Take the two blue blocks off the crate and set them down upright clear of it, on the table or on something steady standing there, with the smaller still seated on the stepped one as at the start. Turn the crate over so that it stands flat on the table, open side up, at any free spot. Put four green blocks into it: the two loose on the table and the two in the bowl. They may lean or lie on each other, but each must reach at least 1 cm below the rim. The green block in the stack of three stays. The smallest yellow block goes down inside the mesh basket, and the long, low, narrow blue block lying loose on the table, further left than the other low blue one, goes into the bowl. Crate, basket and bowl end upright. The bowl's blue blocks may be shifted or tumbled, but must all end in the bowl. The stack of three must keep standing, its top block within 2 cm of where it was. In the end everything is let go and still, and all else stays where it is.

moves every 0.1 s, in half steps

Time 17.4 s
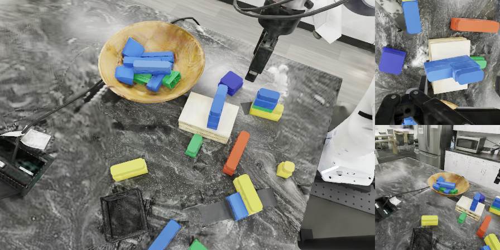C563 R544617343485598485462480410089e666548311

R495506503500512498500
R491514504501526494500
R481528510503552488494
R471542518504572484494
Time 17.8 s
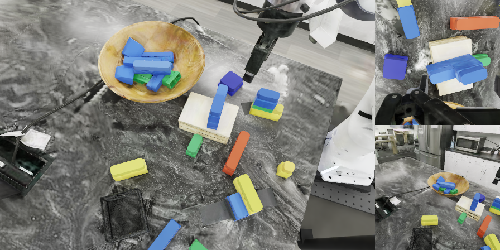C563 R543619343486598487448481417085e665548310

R462556524501592480491
R457564529497606477495
R450568530491614475491
R446568529487618477495
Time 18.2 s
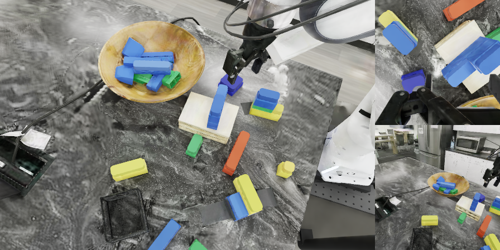C563 R539628346492599492412489454074e655544306

R447562527484612478493
R445554525484606482500
R450544522485590486495
R453536516486578491500
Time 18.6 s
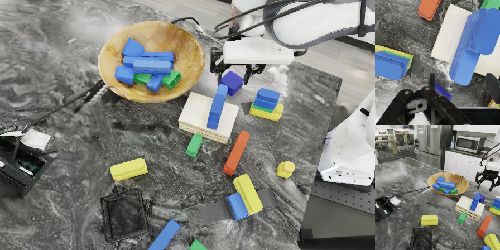C563 R535636349496599488400496500068e643541307

R462524512487558495500
R467516509490544498500
R476506507494528499500
R479500503496518499500
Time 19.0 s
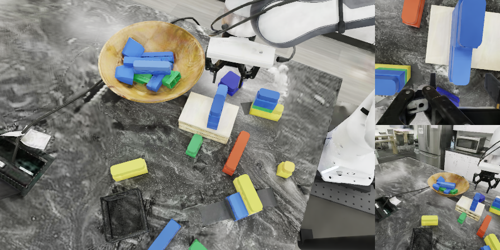C563 R532640351496599484403500525067e638540309

R481498502498510502500
R483496502498506502500
R485496503498506502500
R485498503498506502500
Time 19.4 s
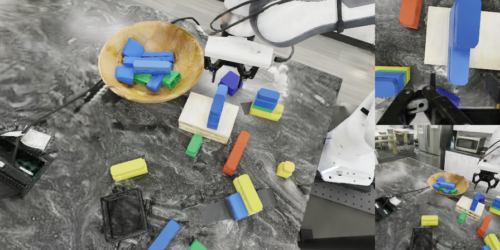C563 R531640351496599484404500527067e638540310

R487498501
R489500502
R494500501
hold
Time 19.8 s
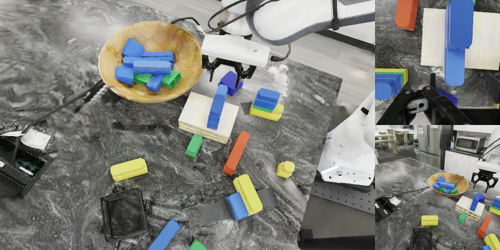C563 R530640351495598483404500528067e636539310

hold
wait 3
R502518498
R503536497
R503560495
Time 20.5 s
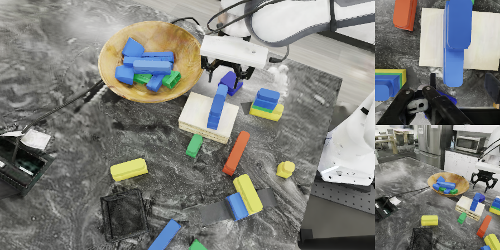C563 R529642351495598483404500529067e635539311

R504580491
R505586489
R503586486
R503570486
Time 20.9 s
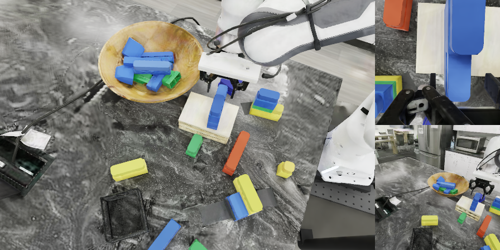C563 R529653350495599484405500530067e631539313

R503556486
R504534491500496502460
R504518493500496502460
R506508493500496502460
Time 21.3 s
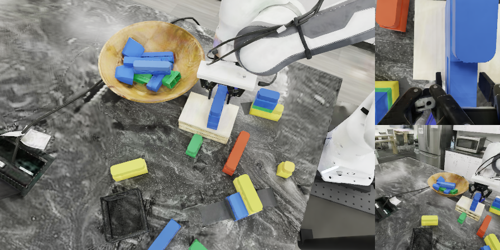C563 R529658349495598483405501530048e629539315

R506504493500496502460
R506504493500494502460
R506504493500494502468
R506504493500496500468
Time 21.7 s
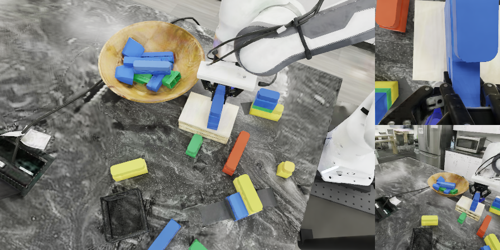C563 R529658349495598483404500530032e629539315

R507504495500496500468
R507504495
R507504497
R507504497
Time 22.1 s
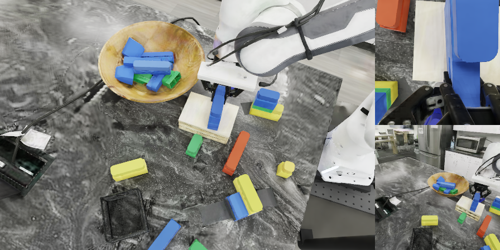C563 R529658349495598483404500529032e629539315

R507504497
R507490497
R507474497
R506456499
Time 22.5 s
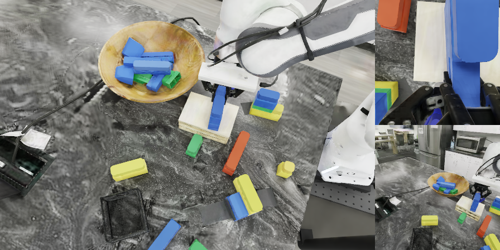C563 R529658348495598483404499528032e630539314

R506436501
R503432503
R501432504
R501448506
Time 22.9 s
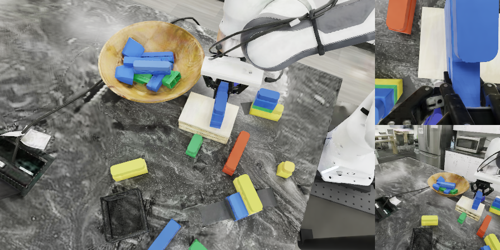C563 R530653348494598483404499527032e633539312

R499462506
R498474508
R498478508
R498478508
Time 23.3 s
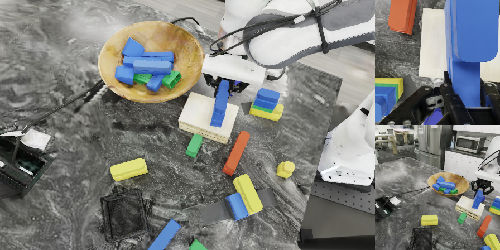C563 R530651348494598483404499527032e634539311

R498478508
R496480507
R498486508
R501494506
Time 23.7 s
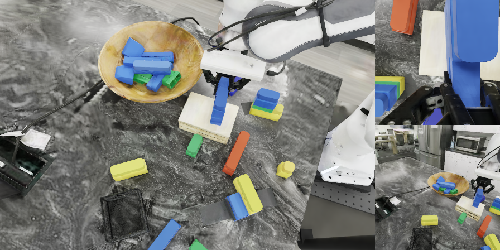C563 R529648348495598483404500527032e634539311

R501500506
R501502504
R502504502
hold
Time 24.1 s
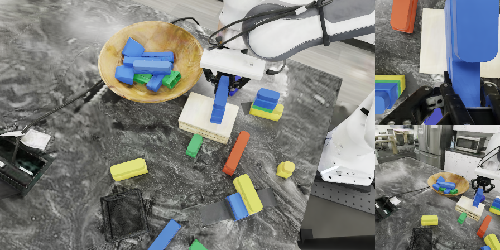C563 R530648349495598483404500528032e634539311

hold
hold
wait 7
R508500494500486502490
R518502486500470502490
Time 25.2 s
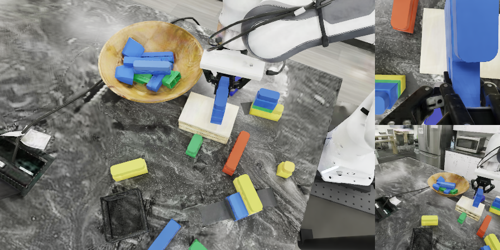C563 R530648349496598483403500526032e634539311

R539504472500436502490
R559506458500410500490
R578504446500386502490
R589502440499372504490
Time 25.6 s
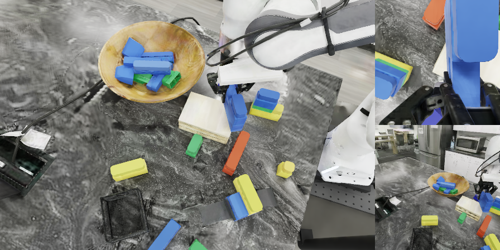C563 R535650344504598483400502490032e635539311

R598500438499364504490
R600500437497362505490
R602502437497360505490
R602504437497358505490
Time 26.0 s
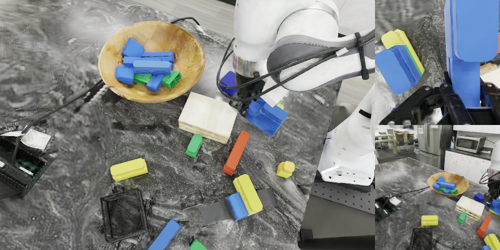C563 R549651334516598490436502423032e647541310

R600506439497358505490
R597508442497358505490
R583516451495370505490
R573526459495382505490
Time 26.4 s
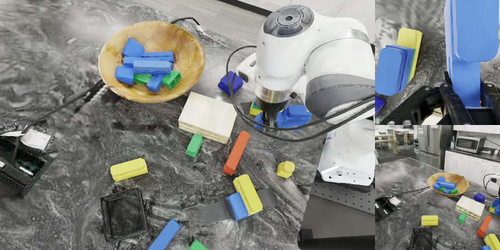C563 R562653326520598502499502400032e660545311

R551554475495418505490
R534582485495452505490
R512594494495474505490
R500596500495486505490
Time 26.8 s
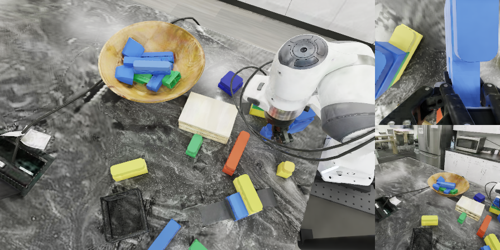C563 R567663323518598506523502403032e664547314

R494580499495490503490
R492566498495492503490
R490544498495492503490
R490526498497492503490
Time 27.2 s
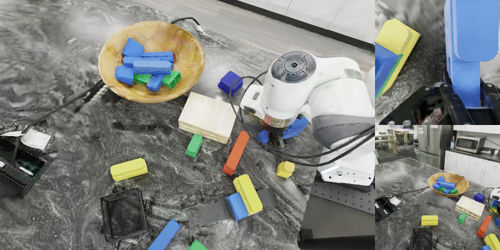C563 R568671324519598506524501403032e658544314

R490514498497492503520
R490508498497492505520
R490506498497492505520
R490506498497494505512
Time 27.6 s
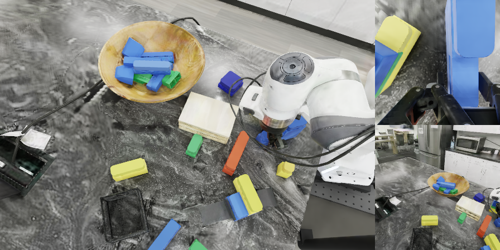C563 R567672324518598506525501403050e657544315

R495506497497494503500
R498506498
R501506496
R502504498
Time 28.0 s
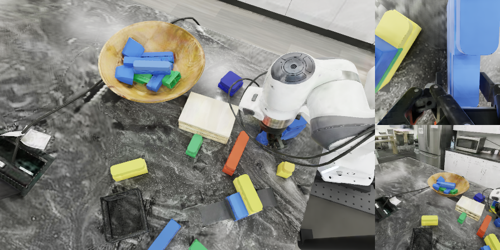C563 R566672323517598505527500404052e657544315

hold
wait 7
R496480499
R492458498
R489414495
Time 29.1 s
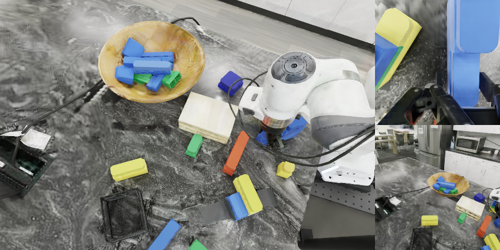C563 R566671323516599505527500404052e658544315

R489374493
R509374453501532496504
R530390411502562492500
R549424376501586488508
